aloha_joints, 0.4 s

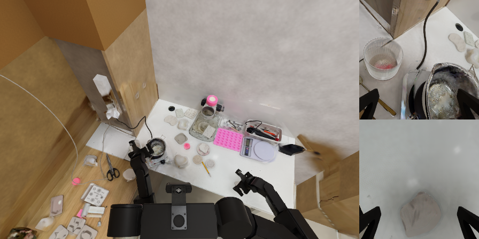R joints 27 61 -3 -104 -46 31 44, 251 -382 46, 31 30 -90, 69 -72 0, 97. L joints 8 7 8 114 6 16 -69, 451 221 148, 79 0 -61, 28 -88 37, 99. Camera -99 7 1268, 57 -2 -82, -2 -100 1
[0.146, 0.130, 0.142, 1.984, 0.109, 0.275, -1.196, 0.99, 0.474, 1.066, -0.054, -1.815, -0.810, 0.546, 0.769, 0.97]

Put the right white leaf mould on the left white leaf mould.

[0.140, 0.133, 0.140, 1.983, 0.109, 0.275, -1.189, 0.99, 0.463, 1.039, -0.038, -1.757, -0.758, 0.566, 0.737, 0.98]
